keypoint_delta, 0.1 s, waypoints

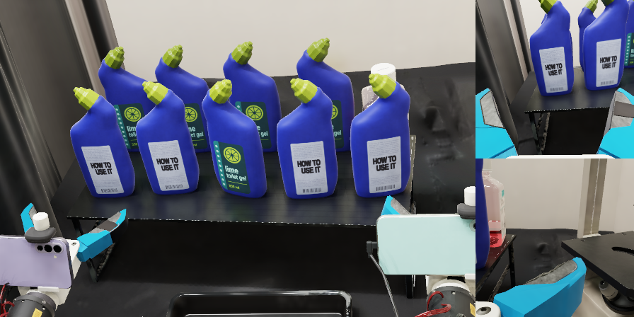R 201 647 757, 25 0 97, 97 3 -25, 141. L -356 638 837, 14 -1 99, 98 13 -13, 141. Camera 883, -9 57 82, 99 16 0

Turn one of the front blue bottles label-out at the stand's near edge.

L498495502505501494506503502
